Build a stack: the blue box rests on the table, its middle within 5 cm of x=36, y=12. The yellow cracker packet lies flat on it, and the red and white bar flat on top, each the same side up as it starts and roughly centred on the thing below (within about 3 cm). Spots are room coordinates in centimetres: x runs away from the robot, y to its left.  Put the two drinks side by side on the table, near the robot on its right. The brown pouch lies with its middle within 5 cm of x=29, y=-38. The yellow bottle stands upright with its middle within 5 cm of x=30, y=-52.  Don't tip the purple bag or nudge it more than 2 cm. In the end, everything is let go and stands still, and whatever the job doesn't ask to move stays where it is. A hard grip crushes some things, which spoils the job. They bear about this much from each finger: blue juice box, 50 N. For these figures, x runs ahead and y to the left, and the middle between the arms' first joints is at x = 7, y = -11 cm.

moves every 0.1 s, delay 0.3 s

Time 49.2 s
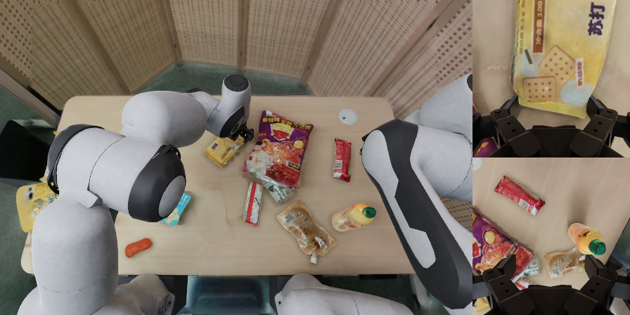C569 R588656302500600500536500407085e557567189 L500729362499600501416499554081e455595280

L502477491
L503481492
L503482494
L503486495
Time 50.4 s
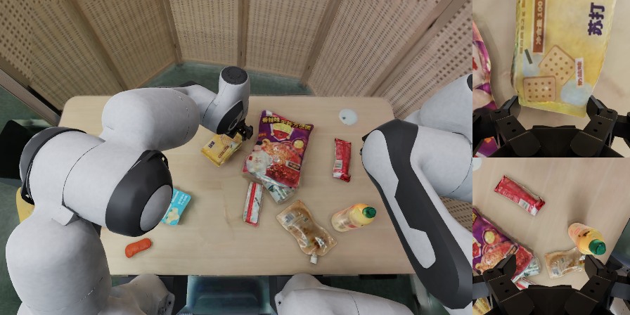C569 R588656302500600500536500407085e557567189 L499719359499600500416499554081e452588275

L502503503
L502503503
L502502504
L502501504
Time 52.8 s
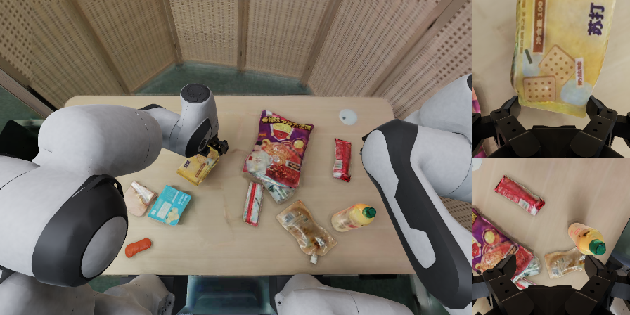C569 R588656302500600500536500407085e557567189 L473713336500600499408501540081e442572258

L440493435501491500490
L443493438501492500490
L459500452501494500490
L473507465501496500490
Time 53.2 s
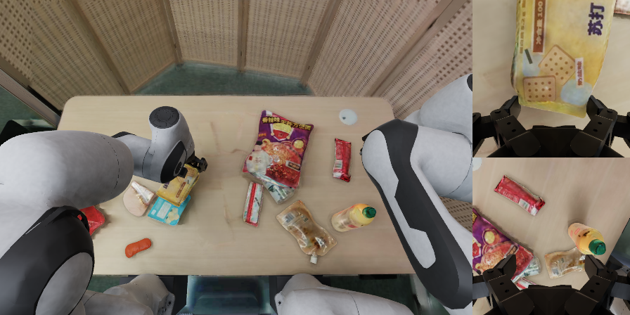C569 R588656302500600500536500407085e557567189 L456714320500600499405501532081e437566246

L487512478
L495515486
L498516491
L498516493
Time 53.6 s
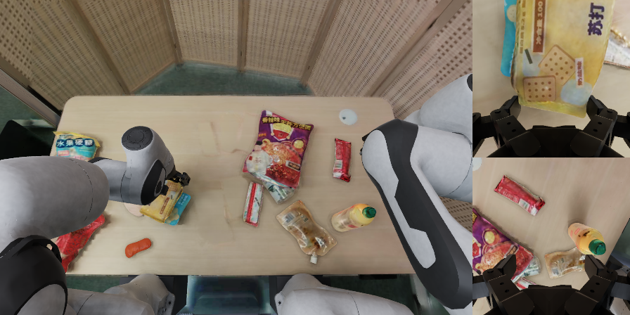C569 R588656302500600500536500407085e557567189 L445715310500600500404500527081e434564240

L498514493
L498510493
L498506494500499501514
L498503495
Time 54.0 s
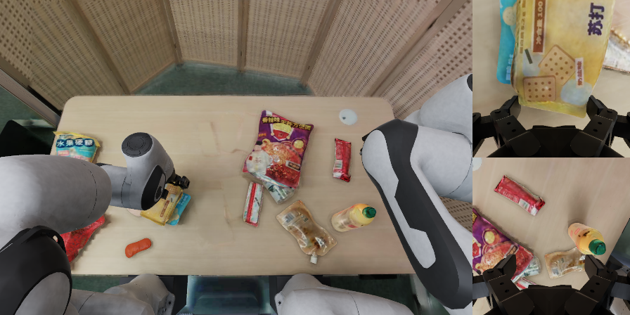C569 R588656302500600500536500407085e557567189 L445719309501600500404501527081e434565242

L498502495
L498502494
L498502494
L499501495
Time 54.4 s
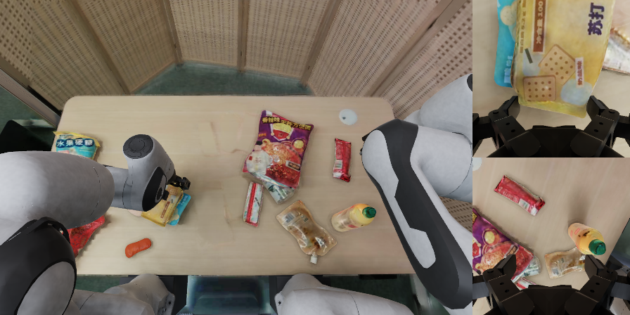C569 R588656302500600500536500407085e557567189 L445720309501600500404501527085e434565244

L500500496
hold
hold
hold
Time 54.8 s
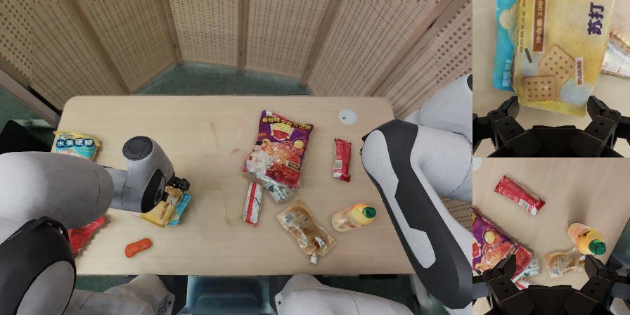C569 R588656302500600500536500407085e557567189 L445720307500600500403500526085e434565244

hold
hold
hold
hold
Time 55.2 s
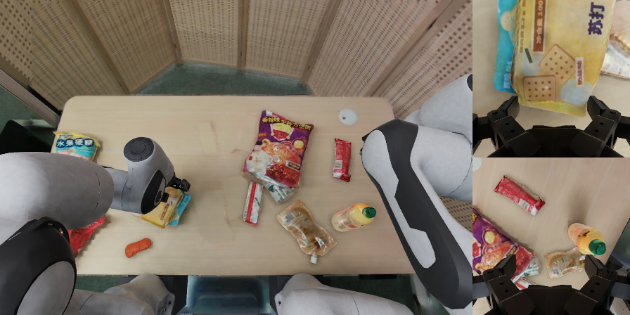C569 R588656302500600500536500407085e557567189 L445720307500600500403500526085e434565243

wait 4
L500491502
L501485504
L501480504
L501477504
L501482502
L501488501
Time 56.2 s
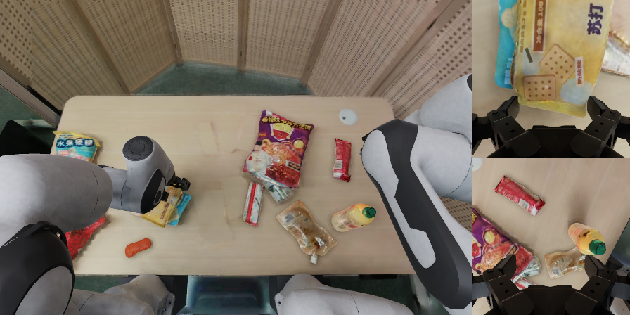C569 R588656302500600500536500407085e557567189 L445718309500600501403499526085e434565241

L501495500
L501500498
L501501498497500500500
L502501499
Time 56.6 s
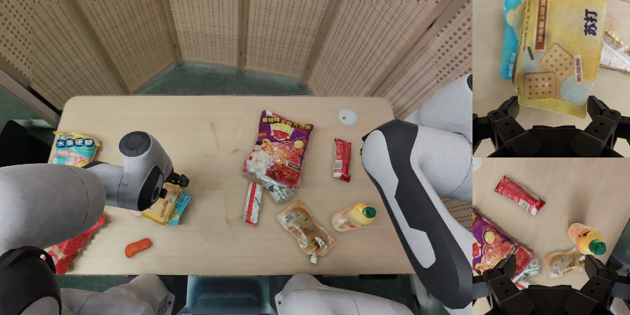C569 R588656302500600500536500407085e557567189 L445713310500600502403499526085e433563236

L502501500
L502500502
L502500502
L501501502
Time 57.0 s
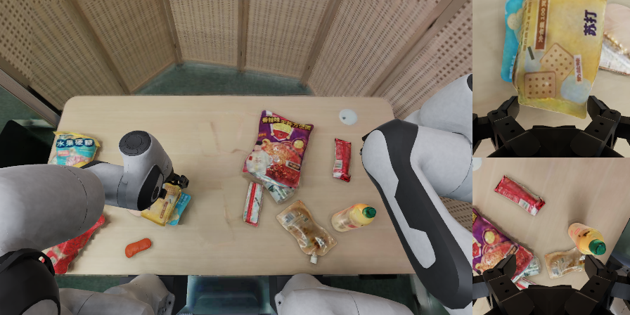C569 R588656302500600500536500407085e557567189 L445713309499600500403499526085e433563236

L501501502
L501501501
L501502501
L501502500
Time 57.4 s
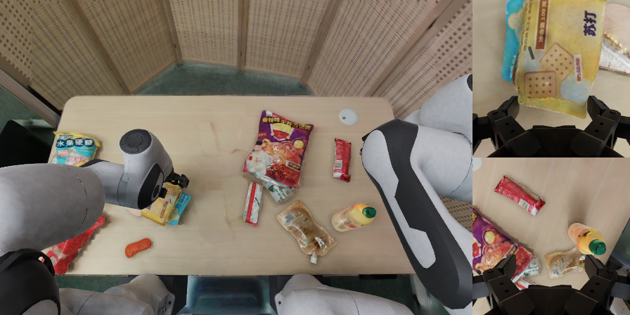C569 R588656302500600500536500407085e557567189 L445713309499600500403499526085e433563236

L501502500
L501502500
L500510499
L500519497
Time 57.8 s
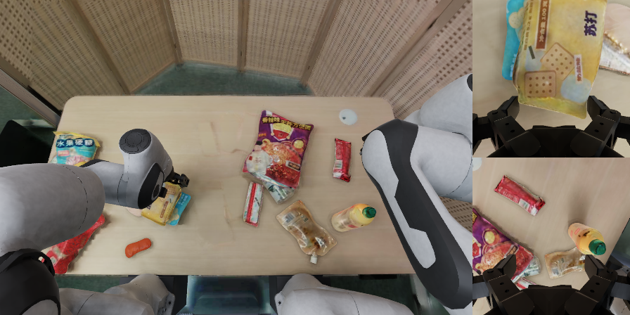C569 R588656302500600500536500407085e557567189 L445713309500600500403499525085e434563236

L500522498
L500523499
L500520502
L500515505
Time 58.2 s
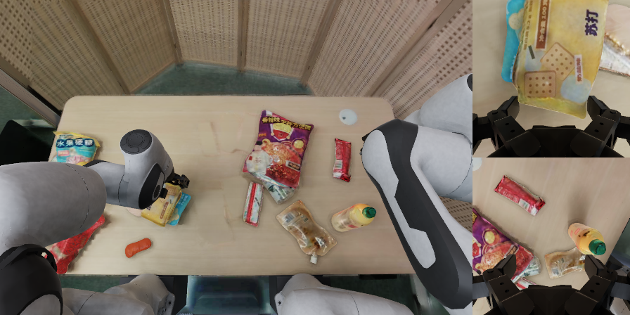C569 R588656302500600500536500407085e557567189 L445715308500600499403500525085e434564239

L501511507
L501509508
L501508510
L501508511
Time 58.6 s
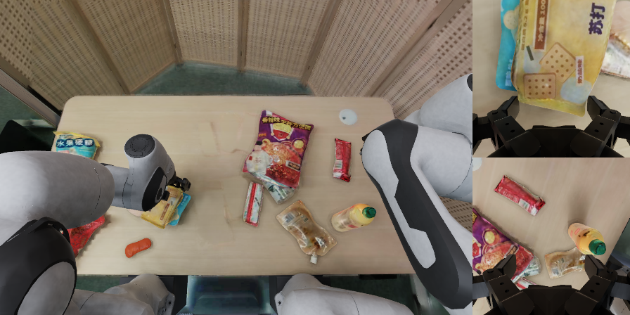C569 R588656302500600500536500407085e557567189 L446721308500600498403500525085e435566245

L502507514
L503506516
L502504513
L501503509
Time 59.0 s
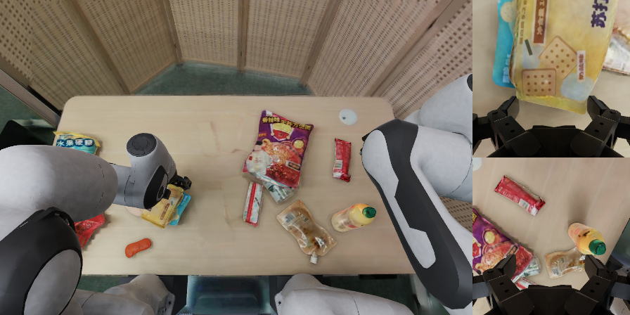C569 R588656302500600500536500407085e557567189 L446722310500600498403500525085e435567248

L500502505
L499501502
L499501502
L499501502
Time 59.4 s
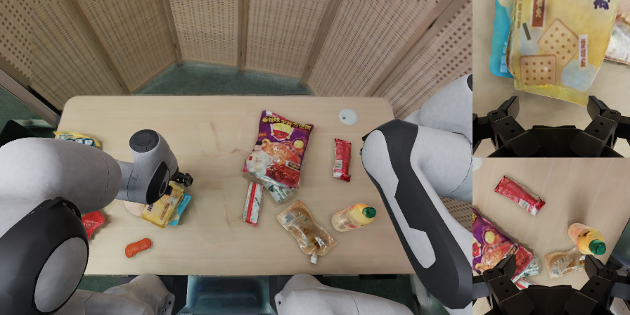C569 R588656302500600500536500407085e557567189 L447723313500600498403500525085e435567250

hold
hold
L498501499
L498500499
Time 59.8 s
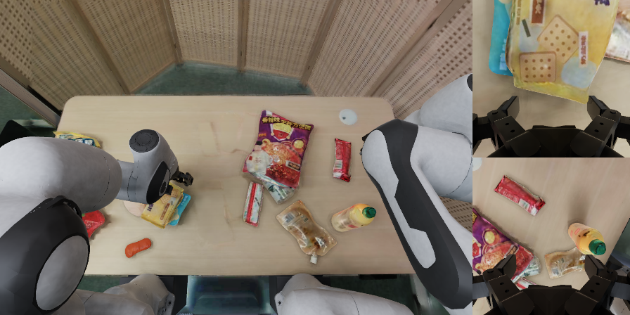C569 R588656302500600500536500407085e557567189 L447723313500600500403500526085e435568250

L498500499
L498499499
L498499499
L498499499
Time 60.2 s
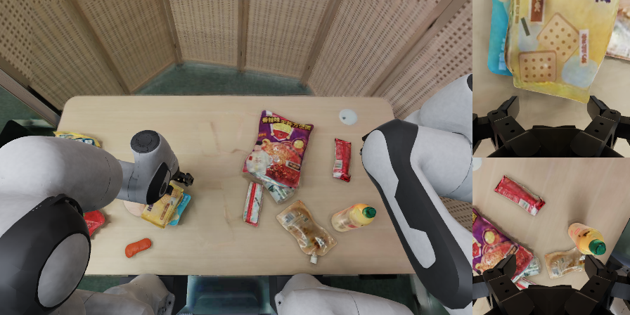C569 R588656302500600500536500407085e557567189 L447723313500600500404500526085e435568251

L499499498
L499499498
hold
hold
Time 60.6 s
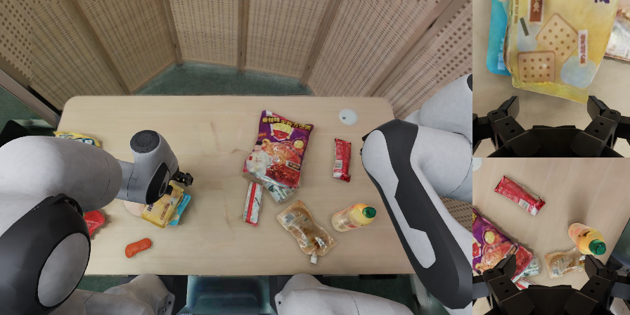C569 R588656302500600500536500407085e557567189 L447723313500600500403500526085e435568250

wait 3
L501487506
L502477513
L512459511499500500500
L522444507497500500500
L547450496494499501500
L570462485492499501500
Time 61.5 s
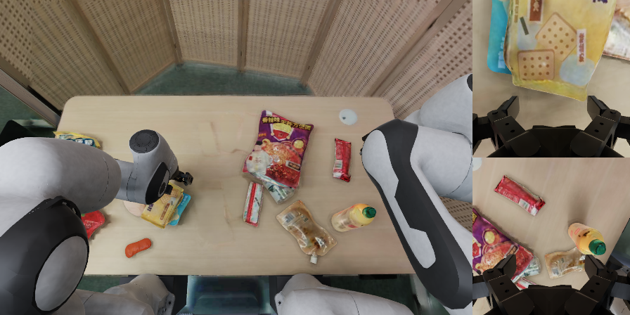C569 R588656302500600500536500407085e557567189 L447720315499600501403499526085e435567247

L588478477490498501500
L595490473488498501500
L596497474487497500500
L595500476486497500500
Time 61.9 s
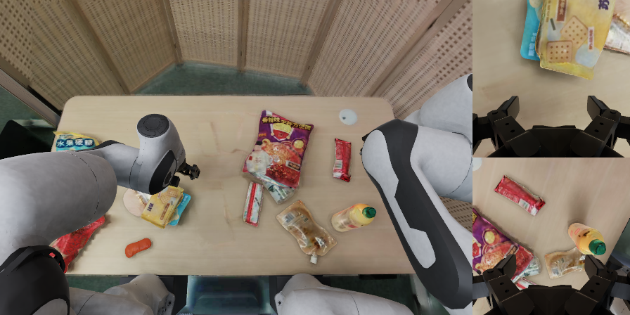C569 R588656302500600500536500407085e557567189 L460708313497600497403498525085e437564238

L594507478487497500500
L595513478487497500500
L592520479489497499500
L589525478491498498500
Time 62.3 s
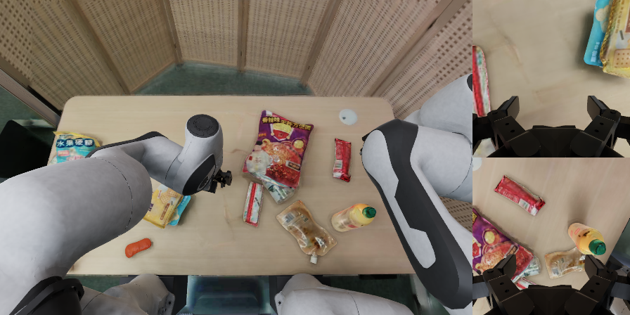C569 R588656302500600500536500407085e557567189 L488705305494599488403497524085e443565240

L573524482492498498500
L558521485493499498500
L538514492495499498500
L524508496496499498500
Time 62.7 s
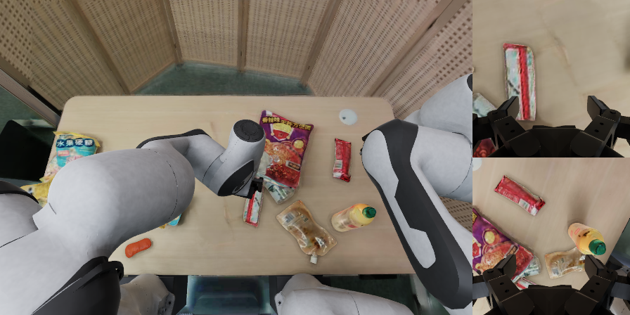C569 R588656302500600500536500407085e557567189 L510711299494598484403497523085e450569247

L516504499497499498500
L513501498497499498500
L512501498497499498500
L512501498497499499500
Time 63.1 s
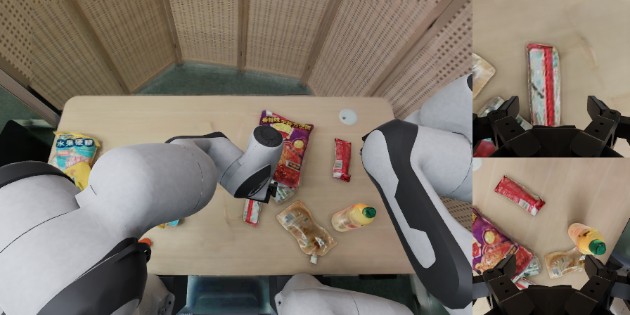C569 R588656302500600500536500407085e557567189 L515713298494598482403498523085e454572251

L511502497497499499500
L509502496497499499500
L506502495497500499500
L502501496
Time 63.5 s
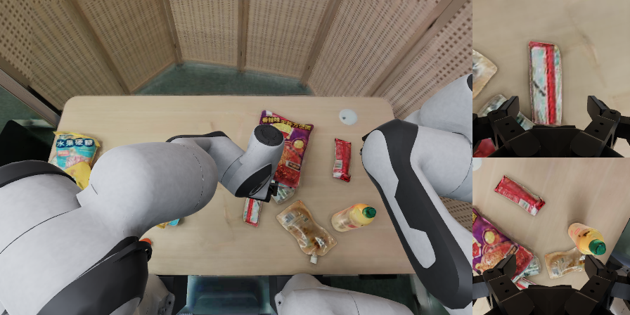C569 R588656302500600500536500407085e557567189 L516713299495598482403499522085e454572252

L500499498
L498498499
L498498500
L498498500
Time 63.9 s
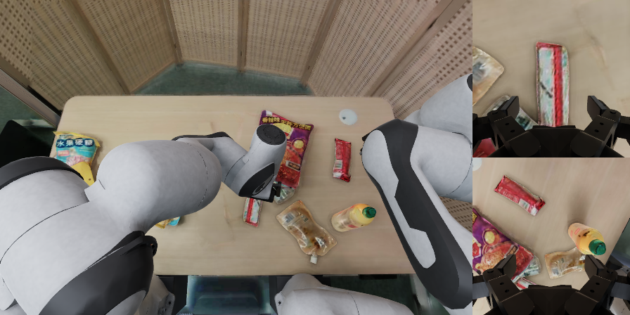C569 R588656302500600500536500407085e557567189 L518714298496598480402500521085e455573253

L498498500
L498498500
L498498500
L498498500
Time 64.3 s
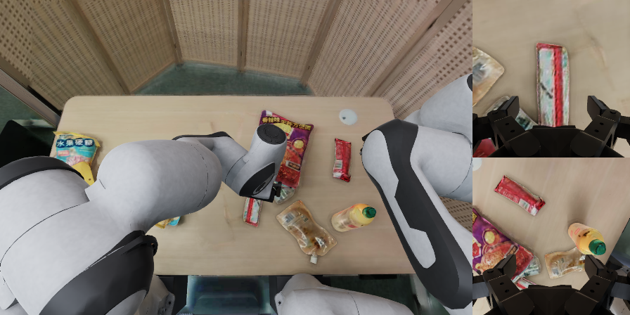C569 R588656302500600500536500407085e557567189 L518714298496598479402500522085e455573253

L498498500
L498498501
L497509496500498501495
L496520491500497501495
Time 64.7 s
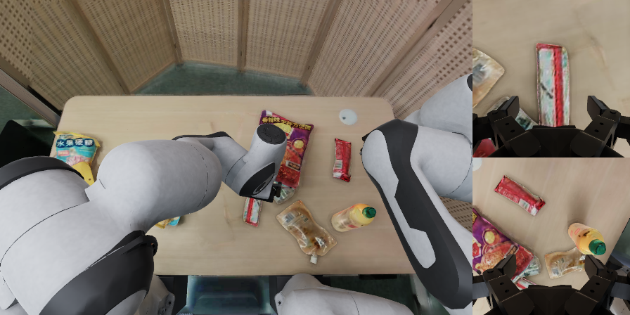C569 R588656302500600500536500407085e557567189 L518714298496598479403501522085e455573253

L496529488500497501491
L497536487501496500500
L500537491501496500500
L502535495502496500500
L503531498502496500500
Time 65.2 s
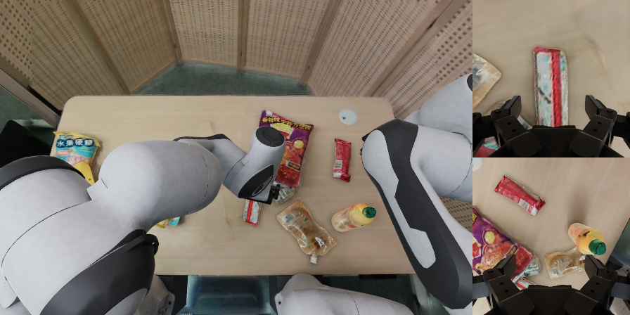C569 R588656302500600500536500407085e557567189 L517719295495597478403500522076e456574255

L503529501502497500500
L503522501503497501500
L503517502503497501500
L503512503503498501492
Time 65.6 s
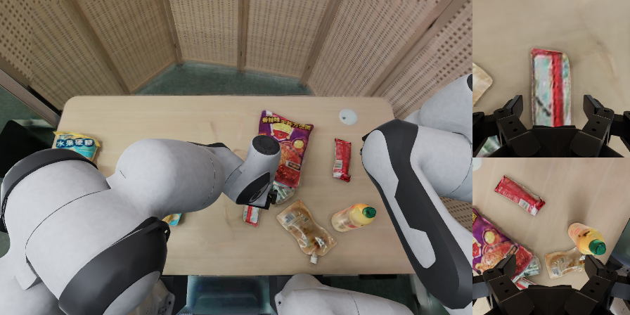C569 R588656302500600500536500407085e557567189 L516725294496597477402501521076e458576258

L504509503503498501492
L503509503503498501487
L503509504503498501494
L503509503503499501489
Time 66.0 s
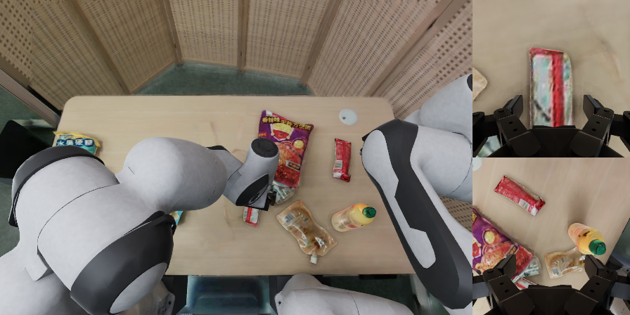C569 R588656302500600500536500407085e557567189 L516727293496597477402501521068e459578259

L501508502502499501493
L501505502501500501468
L500502502500500500473
L500501502500500500474
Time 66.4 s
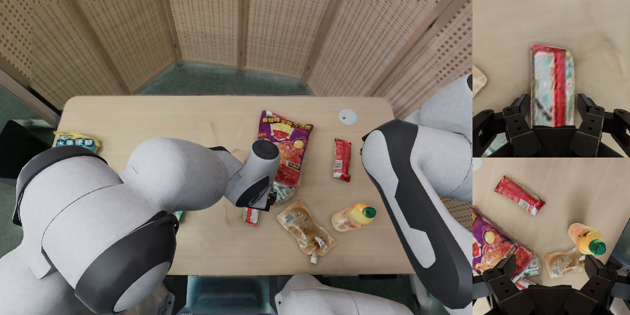C569 R588656302500600500536500407085e557567189 L517729293496598479402500519056e460578259

L499502502500500500477
L499502502500500500477
L499502502500500500477
L499502502
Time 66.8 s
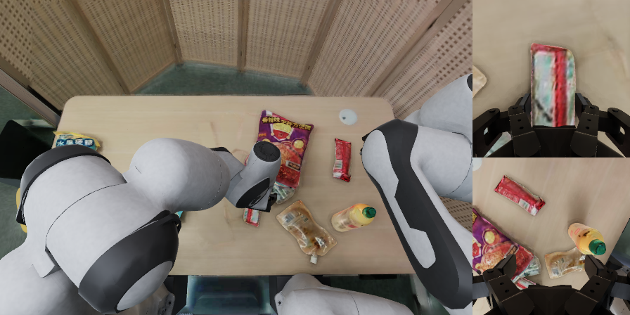C569 R588656302500600500536500407085e557567189 L518728294496598480402500519053e459578258

L499502502
L499502502
L499502502
L498493498
L498484495
L497475491
L496465487
L495460484
L494458481
L492466481
L492474482
L492482483497498500490
L493486484497498500490
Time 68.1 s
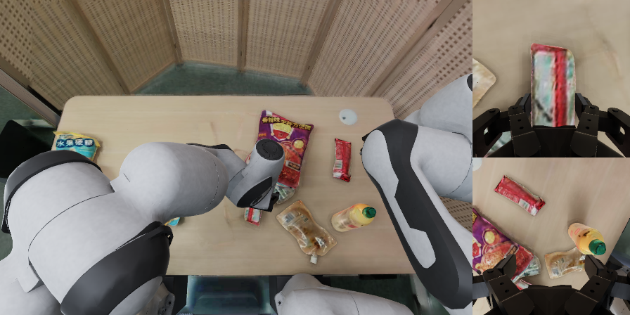C569 R588656302500600500536500407085e557567189 L518721293495598482402499521053e458575255

L495488485497498499490
L496488485497498499490
L496488488
L496489492
